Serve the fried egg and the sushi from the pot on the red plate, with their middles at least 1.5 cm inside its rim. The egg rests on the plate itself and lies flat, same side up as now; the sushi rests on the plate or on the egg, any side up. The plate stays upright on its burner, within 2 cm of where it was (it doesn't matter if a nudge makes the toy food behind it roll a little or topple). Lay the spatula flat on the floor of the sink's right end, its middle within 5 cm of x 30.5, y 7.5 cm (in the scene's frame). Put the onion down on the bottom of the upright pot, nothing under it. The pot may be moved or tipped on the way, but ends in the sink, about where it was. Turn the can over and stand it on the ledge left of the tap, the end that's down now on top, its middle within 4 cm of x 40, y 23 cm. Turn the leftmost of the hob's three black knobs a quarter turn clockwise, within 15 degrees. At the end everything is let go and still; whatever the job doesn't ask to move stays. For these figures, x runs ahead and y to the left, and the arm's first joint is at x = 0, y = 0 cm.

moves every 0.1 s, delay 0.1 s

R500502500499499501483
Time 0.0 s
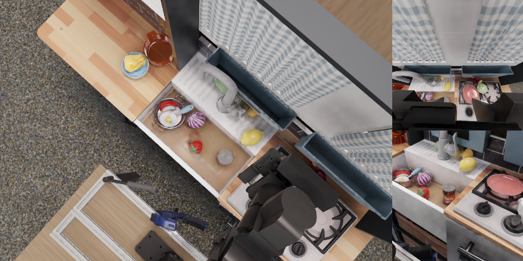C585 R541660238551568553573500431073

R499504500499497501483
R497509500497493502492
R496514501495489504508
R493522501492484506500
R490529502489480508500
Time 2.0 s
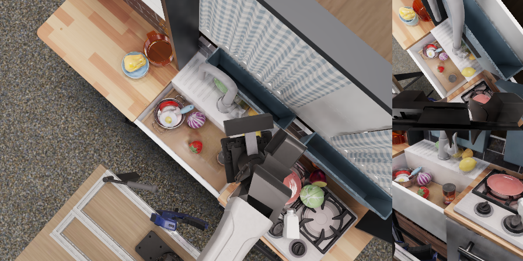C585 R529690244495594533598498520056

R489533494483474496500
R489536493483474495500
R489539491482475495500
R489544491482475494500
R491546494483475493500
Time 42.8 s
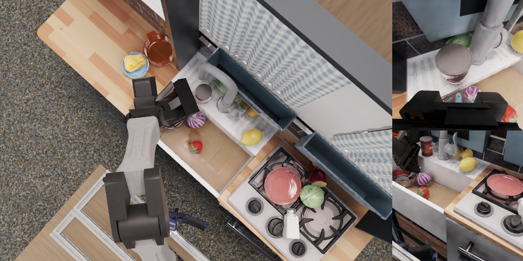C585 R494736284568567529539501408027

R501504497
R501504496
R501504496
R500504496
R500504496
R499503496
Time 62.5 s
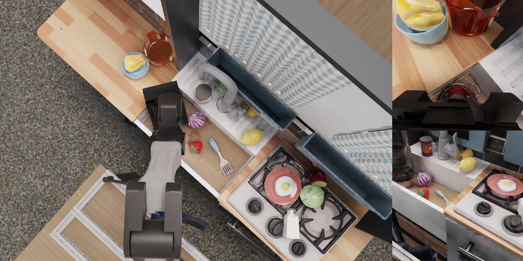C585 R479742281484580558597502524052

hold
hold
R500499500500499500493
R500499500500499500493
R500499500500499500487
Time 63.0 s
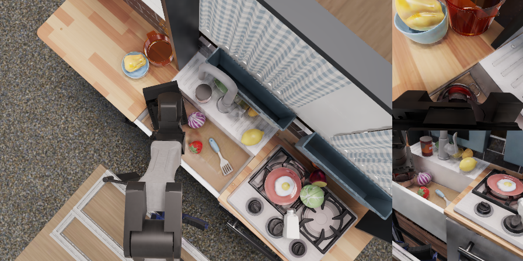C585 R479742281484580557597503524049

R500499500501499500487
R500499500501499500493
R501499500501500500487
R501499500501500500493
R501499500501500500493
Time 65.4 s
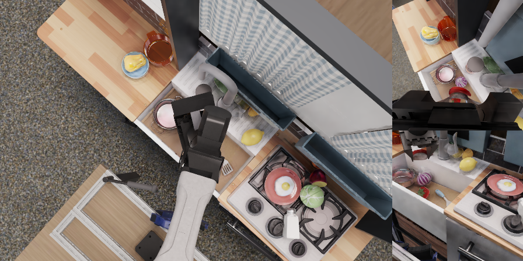C585 R501711265483584552596503526045

R525478483
R524480483500497499490
R526482481500496499490
R531482478499496499490
R527483482
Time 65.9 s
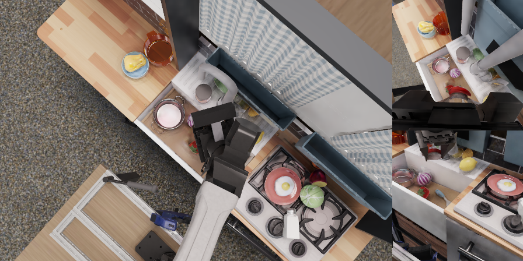C585 R513706257483585550596504527045

R526484483500496498490
R526485481499496499490
R531485478499496499490
R527489482
R525493481498497500490
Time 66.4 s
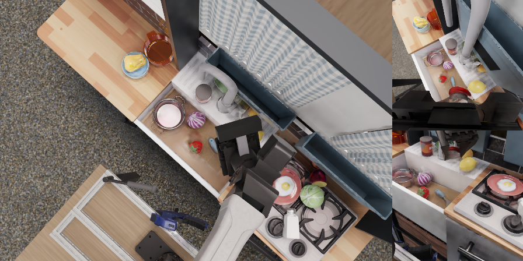C585 R526701249484585551596501527045

R525496479497496501490
R531494476497496501490
R525494481498497500490
R525495481498497500490
R525497479497496501490
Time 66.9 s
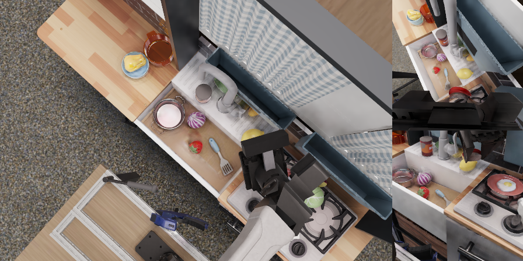C585 R538699242485586549596501528045

R529498478498497501490
R534501474
R531503474498498501490
R526503479498497501490
R515502487499497501490
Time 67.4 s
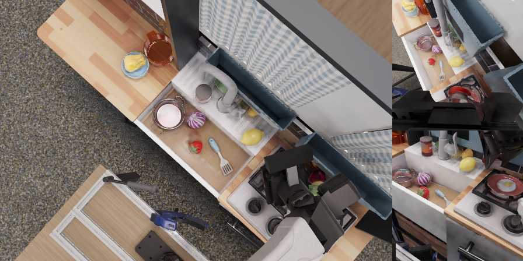C585 R551700233484587547596502529045

R511503490500497501490
R510504492
R512506491
R513506492
R509503494
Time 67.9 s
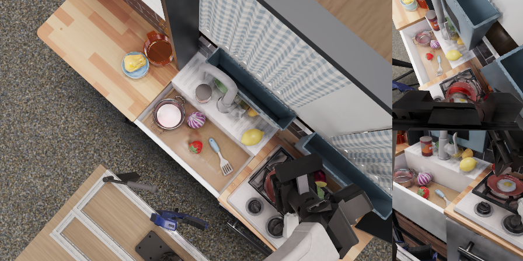C585 R556703229482587547595503531045

R507502498
R505503499
R505505499
R506506498
R506508498
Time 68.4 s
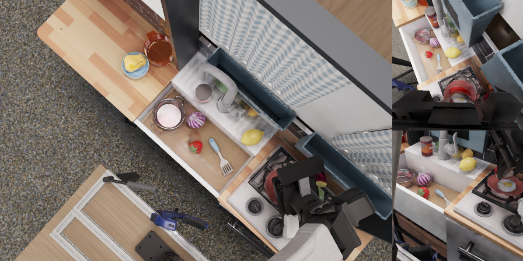C585 R557704228481587546595503533045

R505509499
R504507499
R502506499
R501506498
R500506498
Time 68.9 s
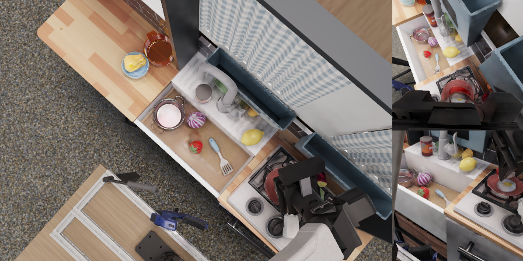C585 R558705228482587547595502533045

R500506498
R500505498
R500503498
hold
hold
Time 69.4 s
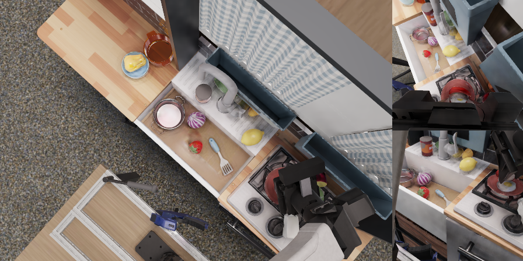C585 R558707227482587547595503532045

hold
hold
R500499500500500499518
R500499500500500500518
R500499500500500500514
R500498500
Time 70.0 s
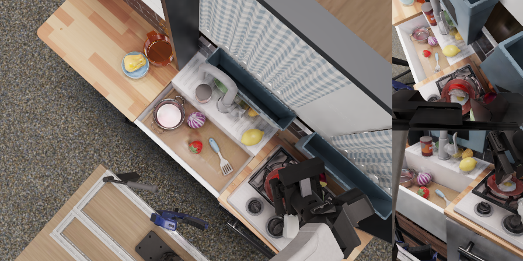C585 R558707227482586547595503532064

hold
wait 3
R501495500
R502491500
R501483499
R501476499500502499500
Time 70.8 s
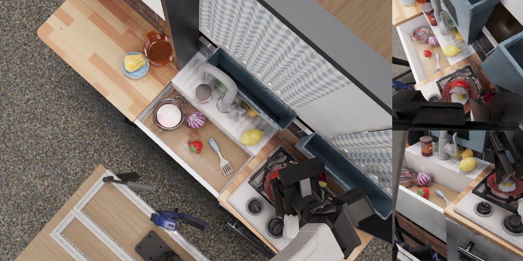C585 R558706227481587546595504532062

R493474503502506499500
R484474506503510499500
R473479512505517499500
R466486518506522500500
R464493524507526500500
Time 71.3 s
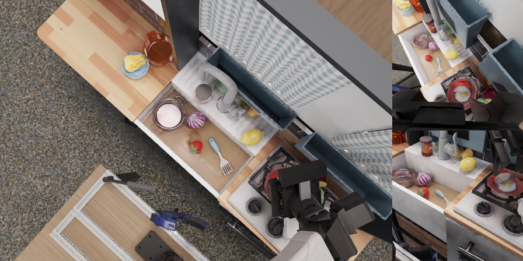C585 R553700227487586550598503522062

R468496527508528499500
R472496527508531497500
R476495527508532496500
R477496528509533495500
R479498529509534495500
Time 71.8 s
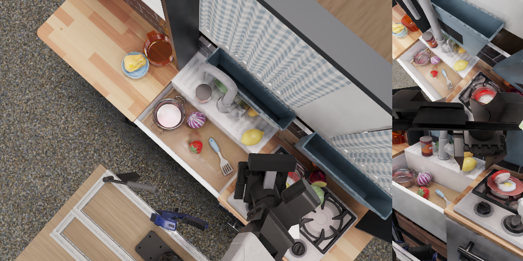C585 R535701235501583556600503494062

R479502529509535496500
R480503530510535496500
R491500523509529496500
R491501523509529496500
R489502526510529495500
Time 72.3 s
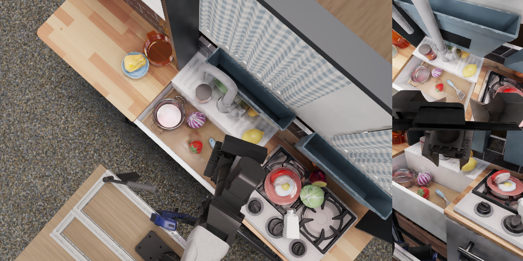C585 R522705244520580557593502464062

R490503521509525496500
R485506522509526496500
R485508523509528496500
R489508519507525496500
R484512519507526497500
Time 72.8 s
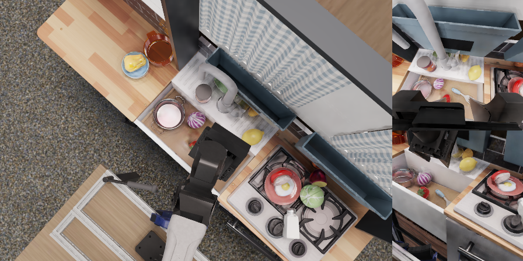C585 R513708253538575555582501443062

R484512519507529496500
R488509517506525496500
R483507522508525496500
R484502526510527495500
R489500523509524495500
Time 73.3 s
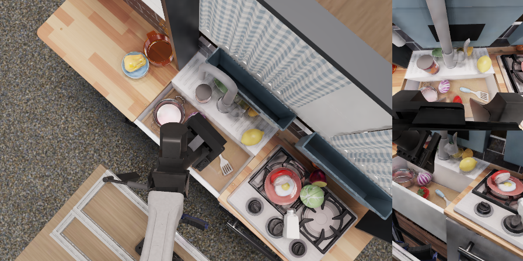C585 R504715259552572545566499425062

R486508520507523494500
R490512515506522494500
R492514514505521494500
R493514511504517494500
R496510509504514495500
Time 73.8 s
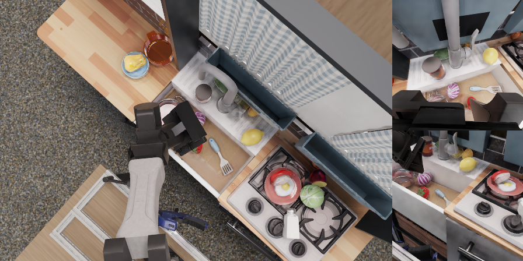C585 R497722268565567536548500412062

R499508508504511495500
R499506507504509495500
R498505507503507496500
R498503507503505496500
R498502507503504496500
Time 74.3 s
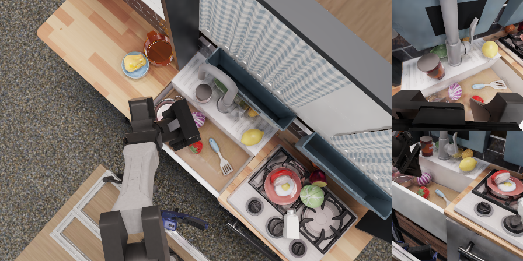C585 R496726270571564529538501407062

R498503506502504496500
R497504506502504496500
R497503506502503497500
R498501504502502497500
R499499503502501497500
